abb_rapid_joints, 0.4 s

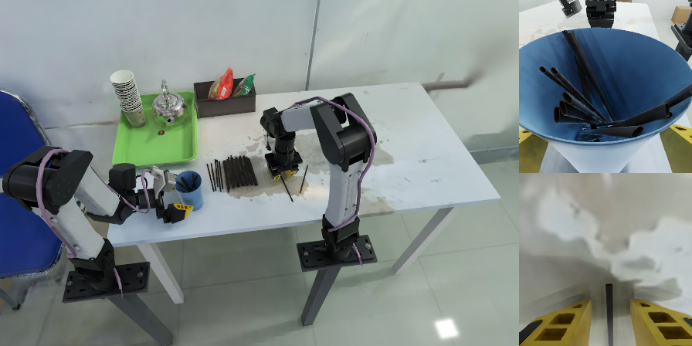R joints 21 102 60 -48 0 10, 276 -204 12, -1 -1 -100, 18 -98 0, 30. L joints -18 94 11 49 58 26, 208 97 51, 17 -94 -29, -98 -19 5, 90. Camera -357 -40 851, 61 -9 -79, -13 -99 1
T_ROB_R: MoveAbsJ [20.9,102.1,60.1,-48.3,0.0,10.5], vmax, fine, tool0;
T_ROB_R: g_MoveTo 30.3;
T_ROB_L: MoveAbsJ [-17.7,93.9,10.9,49.4,57.6,26.1], vmax, fine, tool0;
T_ROB_L: g_MoveTo 89.9;

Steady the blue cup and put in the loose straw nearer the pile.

T_ROB_R: MoveAbsJ [20.8,102.8,61.4,-49.6,-0.5,10.4], vmax, fine, tool0;
T_ROB_R: g_MoveTo 18.2;
T_ROB_L: MoveAbsJ [-17.5,95.1,10.9,51.5,57.9,26.0], vmax, fine, tool0;
T_ROB_L: g_MoveTo 77.7;
